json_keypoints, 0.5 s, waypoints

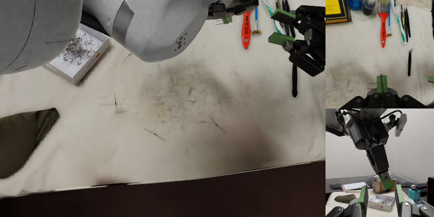R 415 -225 230, 17 94 30, 98 -18 1, 44. L 446 -136 219, 35 -33 -88, -6 -94 33, 0. Camera -10 -3 841, 39 -2 -92, 0 -100 2
{"right": {"points": [394.0, -338.1, 194.7, 383.0, -219.6, 230.1, 446.2, -231.3, 230.8]}, "left": {"points": [404.3, -96.8, 324.8, 445.3, -145.9, 222.8, 446.4, -126.8, 216.1]}}

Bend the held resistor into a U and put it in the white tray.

{"right": {"points": [391.2, -364.4, 209.0, 379.1, -245.3, 241.9, 442.2, -256.1, 242.2]}, "left": {"points": [418.8, -31.0, 305.4, 453.2, -73.7, 198.1, 453.1, -54.5, 192.4]}}
